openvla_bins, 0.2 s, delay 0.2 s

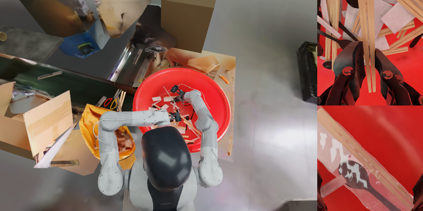R 149 -78 1486, -50 -6 86, 65 -69 33, 122. L 51 144 1245, 11 27 96, 26 92 -29, 12. Camera 1257, 0 -50 -87

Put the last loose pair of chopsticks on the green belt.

128 128 128 128 128 128 246 125 124 125 128 128 128 0
